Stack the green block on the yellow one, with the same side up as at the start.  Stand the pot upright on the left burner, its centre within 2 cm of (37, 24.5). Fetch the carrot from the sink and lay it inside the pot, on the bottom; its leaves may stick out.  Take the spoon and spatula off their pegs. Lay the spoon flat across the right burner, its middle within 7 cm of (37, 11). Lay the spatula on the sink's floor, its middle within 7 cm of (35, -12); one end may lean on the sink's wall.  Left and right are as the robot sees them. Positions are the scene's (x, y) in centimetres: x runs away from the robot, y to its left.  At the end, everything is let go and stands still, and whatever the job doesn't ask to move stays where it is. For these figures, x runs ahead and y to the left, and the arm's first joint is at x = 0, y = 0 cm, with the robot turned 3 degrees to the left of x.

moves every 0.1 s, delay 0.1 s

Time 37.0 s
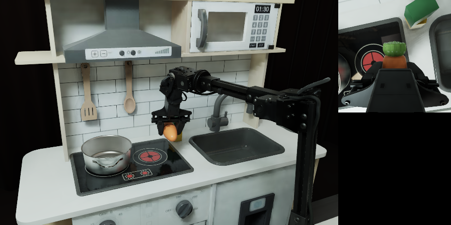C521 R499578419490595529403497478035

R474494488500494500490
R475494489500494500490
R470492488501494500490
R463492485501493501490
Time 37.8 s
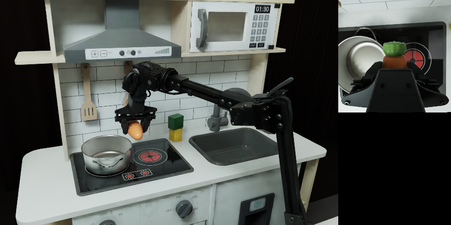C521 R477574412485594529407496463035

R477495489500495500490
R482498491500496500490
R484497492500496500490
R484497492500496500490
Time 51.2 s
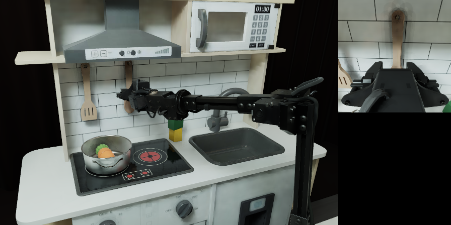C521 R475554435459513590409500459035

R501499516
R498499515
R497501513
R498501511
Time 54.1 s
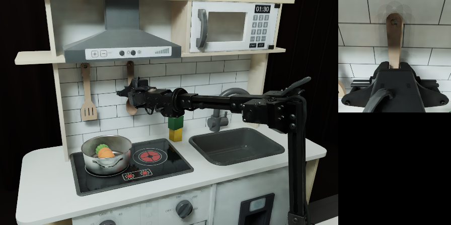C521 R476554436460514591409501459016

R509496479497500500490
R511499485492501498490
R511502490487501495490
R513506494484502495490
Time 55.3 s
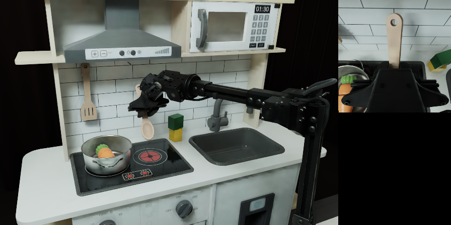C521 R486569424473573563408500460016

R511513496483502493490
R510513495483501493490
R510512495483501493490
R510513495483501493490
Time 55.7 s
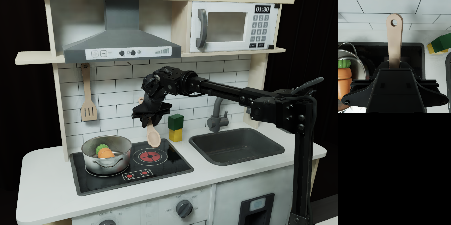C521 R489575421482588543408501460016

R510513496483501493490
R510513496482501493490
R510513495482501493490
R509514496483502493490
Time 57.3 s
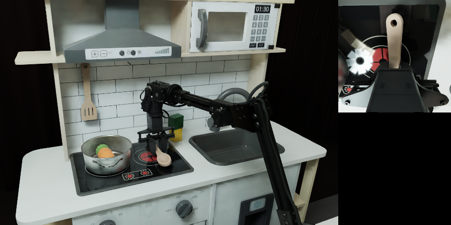C521 R495594416506599488408501461016

R501501501499500500519
R501501501500500500515
R502500501
R502500501
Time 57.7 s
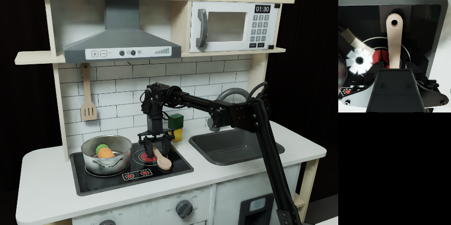C521 R495594416507599488408501462033

hold
hold
R499499499
R497499497500499501500
R498500498
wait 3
R500489500507500503500
R500478501514499505500
R499472500517499507500
R495469499519499508500
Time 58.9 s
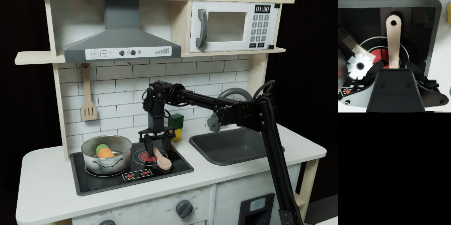C521 R495590417500600501408500461033

R491471499519499508500
R488474499519499508500
R483477498518499509500
R480479498518499509500
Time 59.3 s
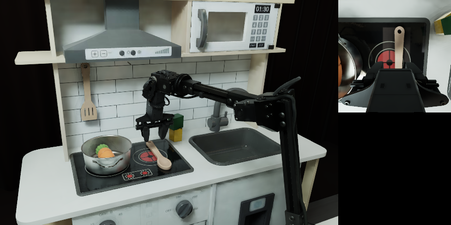C521 R490580418488596526408500460033

R477481498518498508500
R476481497518498508500
R476482497518498508500
R476482497518498508500
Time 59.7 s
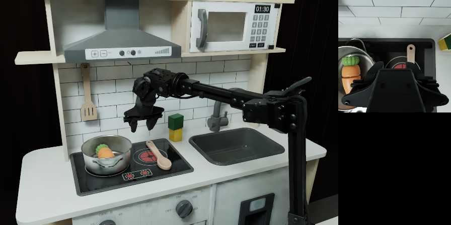C521 R481574419478584549409499460033

R476482497518498508500
R476483497517498508500
R475485497517497508500
R474488497517497507500
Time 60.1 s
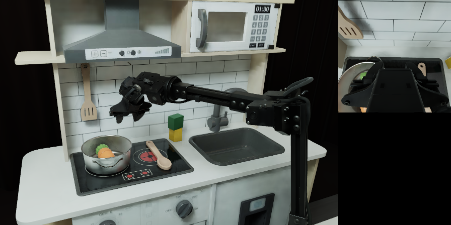C521 R472567420468566568409499458033

R474489497516498507500
R473488497517498507500
R473487498517498507500
R473485498517498508500
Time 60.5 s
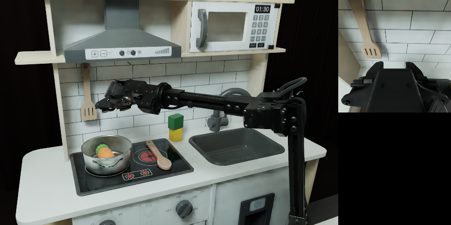C521 R464561420461543582410500457033

R473485498517498508500
R473485497517498508500
R478489497514499506500
R484491498512500504500
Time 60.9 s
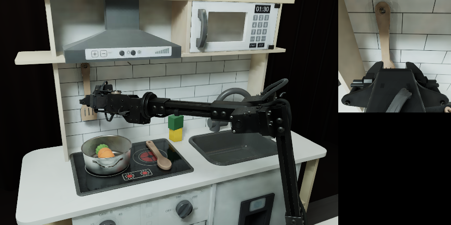C521 R455555420457519588410500456033

R491494499507500503500
R495498499
R498498499
R499497499
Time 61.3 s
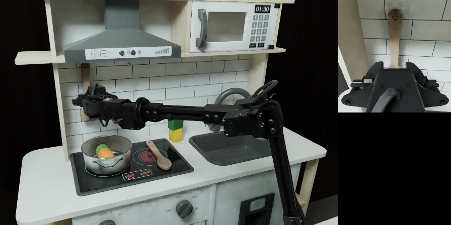C521 R453554419456514589411501455033

R499497499
R498497499
R498497499
R499497500
R499496500
R499497499
R499497499
R498497499
R498497499
R499497499
R499498500
R498497499
R499497499
R499497499
R499498499
R498497499
R498497499
R499497500
R499498500
R499497499
R499497499
R498498508500501500500
R497499516
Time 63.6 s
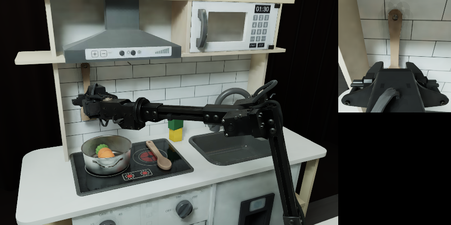C521 R452553420456513589411500455033

R498500517
R497502515
R497501514
R496499511
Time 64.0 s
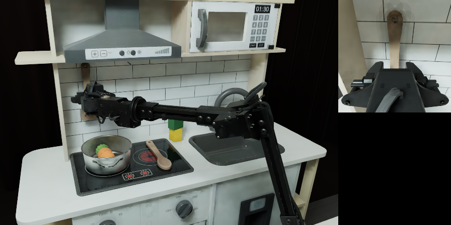C521 R450554424456513589410500455033

R497499509
R497499508
R498499509
R498500510
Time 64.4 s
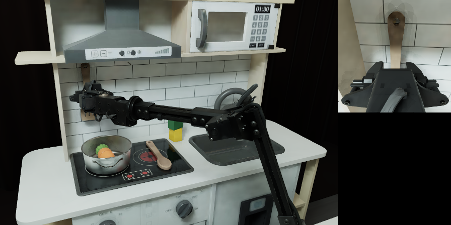C521 R449554426456513589411500455033

R498500510
R499499506500500501467
R500498503500500501467
R501498503500501500481
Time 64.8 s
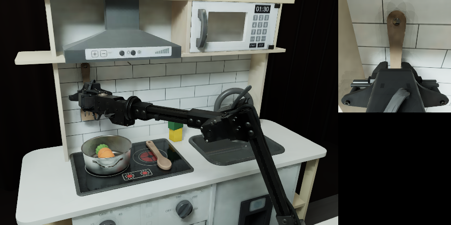C521 R448555428456513589411500455016

R501498502500501500485
R501498502500501501486
R501498502501501501486
R501498502
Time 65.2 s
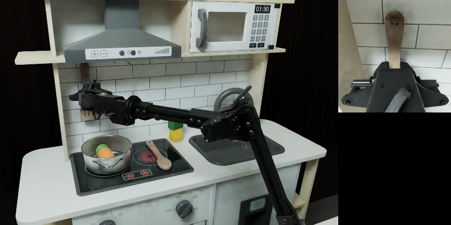C521 R448554428455514588411500455016

R501498502
R501498502
R501498502
R501498502
R501498502
R501499502
R501499502
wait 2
R503496487
R506492474501499501490
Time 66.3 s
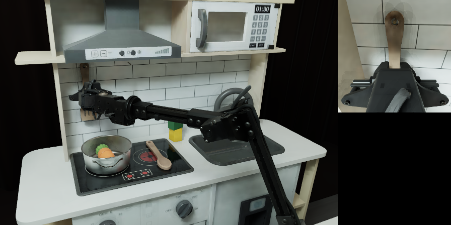C521 R448554428456513589411500455016

R510494472
R511494471499499502490
R521498486495503501490
R531501500490507501490
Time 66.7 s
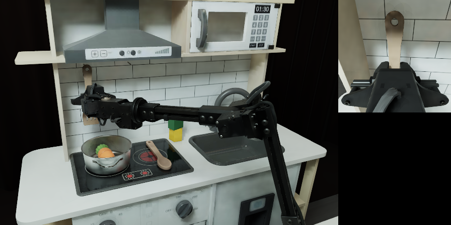C521 R453555420456515589410499456016

R534502507489508502490
R536504508489508502490
R540505509487509501490
R533503506490507501490
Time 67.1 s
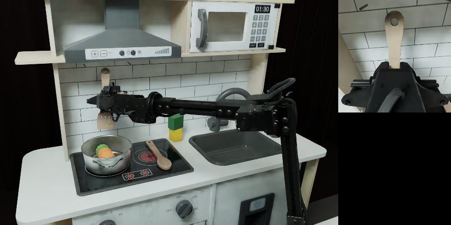C521 R465558422464531588407490465016

R533503506490508502490
R537506505487508502490
R532504505490507501490
R534502506490508502490
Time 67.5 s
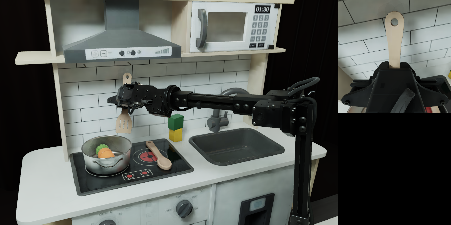C521 R477561425471543586404484476016

R537507505487508502490
R533506504489507501490
R534505505489508501490
R536508505487509502490
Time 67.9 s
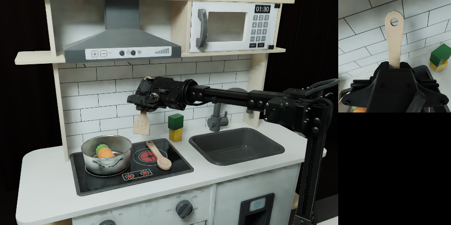C521 R488564427478556579403479487016

R531506505490508502490
R533506505490507501490
R536509504487508501490
R532507504489508502490
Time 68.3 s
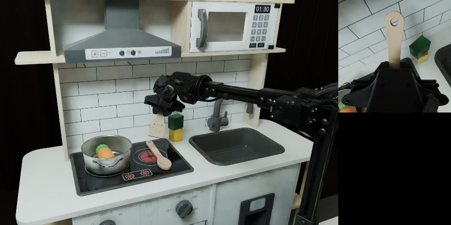C521 R500568429484569571403477500016

R533508505489508502490
R535510504487508502490
R531508504489507501490
R531509506489507501490
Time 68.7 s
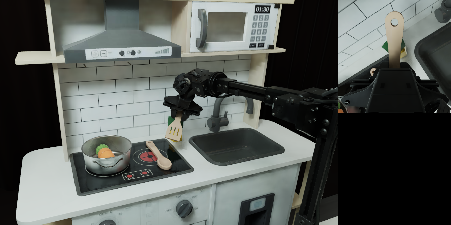C521 R512572432489579561404476513016

R533513506486508501490
R529512506488508501490
R530512507489508501490
R533513506487507502490
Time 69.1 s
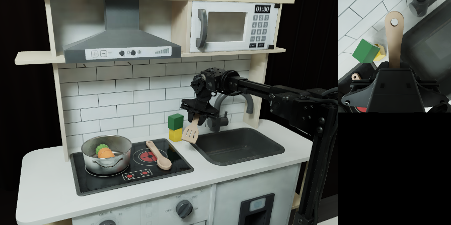C521 R523577433493587548406478525016

R529511505489507502490
R531511506488508501490
R532512505486508502490
R528511505489507502490
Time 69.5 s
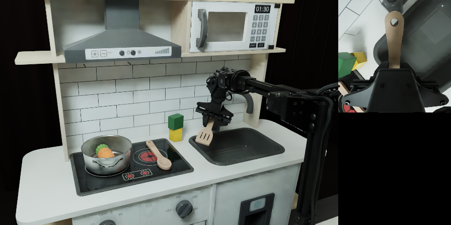C521 R535581435495594533409482538016

R529515505488508502490
R530518504485508502490
R524515504489506501490
R521520503488508502490
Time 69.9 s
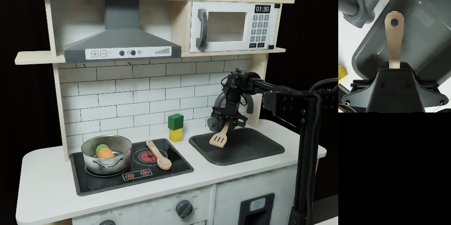C521 R546587437496598518414488549016

R519525502484510503490
R513519502489507502490
R509523501490506502490
R504524499489507502490
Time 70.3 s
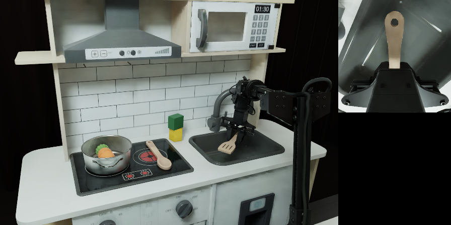C521 R551595438495600504418494557016

R503523499489506502490
R502521499492504502490
R500517498495502501490
R499513498497501501490
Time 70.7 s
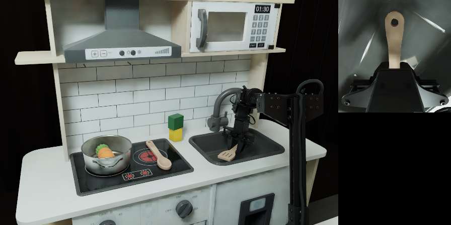C521 R553603437494600493421500562016

R499511498497501501490
R499508499
R499509499
R499509499
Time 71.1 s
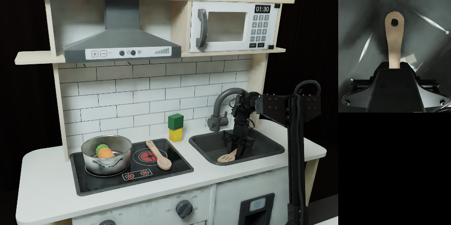C521 R553606437494599491422501562016

R499509498
R499509499
R499506499500500501520
R499504499499500501519
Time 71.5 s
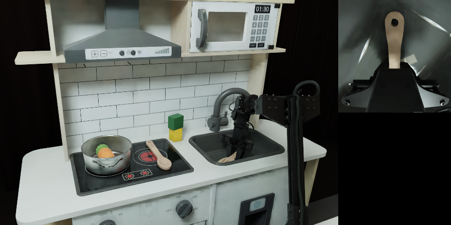C521 R553608437494599491422501562019

R499502499499501501515
R499501499
hold
hold
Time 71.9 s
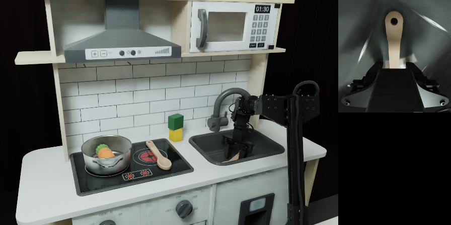C521 R553609437494599490422501562033

R499501499
hold
hold
hold
hold
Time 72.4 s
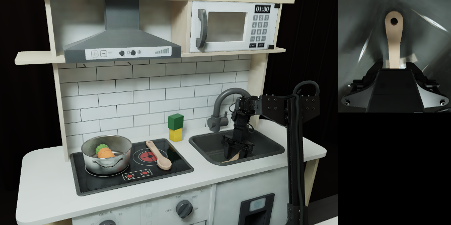C521 R553609437493599490422501563033

hold
R499484500502500498500
R499467502505500497500
R500453496506499496500
R501441493508499495500
R505448487507499495500
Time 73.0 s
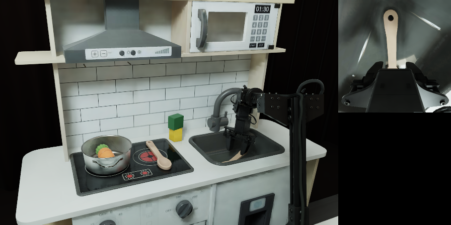C521 R554596435496600494423501564033

R507458483506499495500
R506469484503499496517
R504478488502499498517
R502491493501499499510
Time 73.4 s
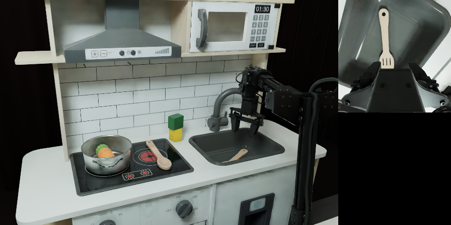C521 R556583431500600500423500564049

R501499497499499499500
R500501498
hold
hold
hold
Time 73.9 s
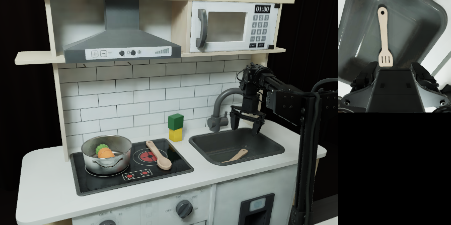C521 R556583431500600500423501564050

hold
hold
hold
hold
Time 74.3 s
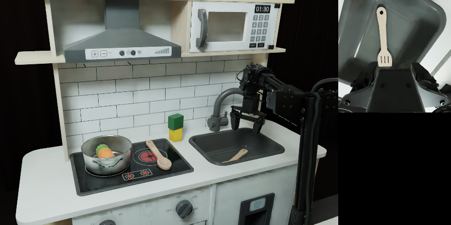C521 R556583430501600499423501564050

hold
hold
hold
hold
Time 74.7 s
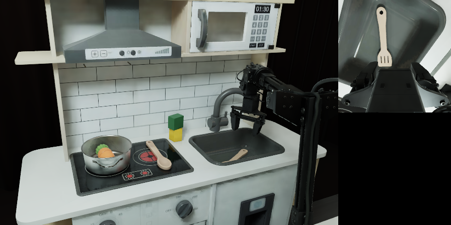C521 R556583430501600499423501564050

hold
hold
hold
hold
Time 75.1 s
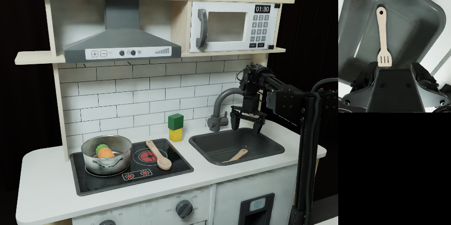C521 R556583430501600499423501564050

hold
hold
hold
hold
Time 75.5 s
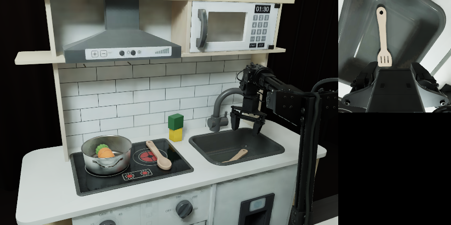C521 R556583430501600499423501564050

done
